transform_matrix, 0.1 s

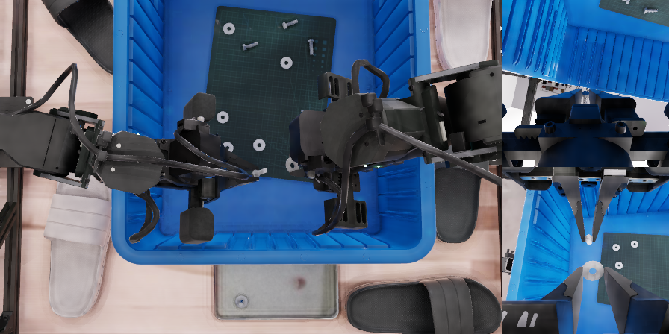R -76 -55 258, -15 60 -78, 98 2 -17, 20. L -86 8 218, -8 -90 -44, 98 0 -18, 10. Camera -118 -7 861, 6 2 -100, 0 -100 -2
right matrix: 0.091 0.985 -0.147 -0.076 0.797 0.016 0.604 -0.055 0.597 -0.173 -0.783 0.258; gripper: 0.020
left matrix: -0.165 0.983 -0.076 -0.086 0.442 0.005 -0.897 0.008 -0.881 -0.182 -0.436 0.218; gripper: 0.010

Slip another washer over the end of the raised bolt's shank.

right gripper: 0.000
left matrix: -0.157 0.984 -0.086 -0.085 0.442 -0.008 -0.897 -0.003 -0.883 -0.179 -0.434 0.214; gripper: 0.000
